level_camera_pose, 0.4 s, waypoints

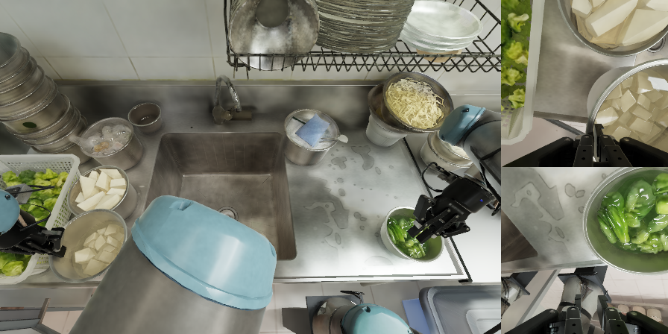R 434 573 152, -54 69 -47, 82 33 -46, 24. L -463 590 111, 12 98 -16, 98 -9 19, 5. Camera 746, 1 85 52, 100 -1 0
R608643288446569453582533454024 L384648278512598484598491519005

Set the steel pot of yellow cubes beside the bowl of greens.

R576636298461582458591529472023 L415646294512598484598491515000
